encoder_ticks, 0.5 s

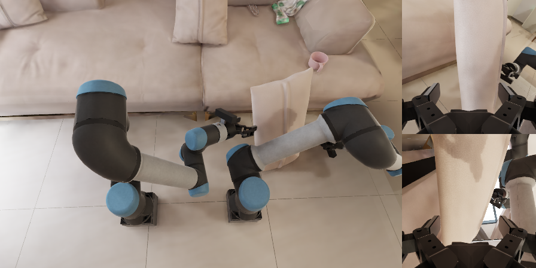R joints -260 -34 74 -26 -68 11, 294 -610 220, 21 95 22, -95 15 27, 85. L joints -262 -80 137 -210 -71 -34, 290 -257 357, 45 -79 -42, -71 -60 38, 85. Camera -171 -48 1140, 47 -1 -88, -4 -100 -1
-906,1662,2890,1747,1273,2169,85,-930,1141,3602,-347,1241,1660,85

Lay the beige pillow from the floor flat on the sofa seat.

-906,1704,2892,1763,1313,2204,85,-948,1209,3575,-426,1264,1664,85
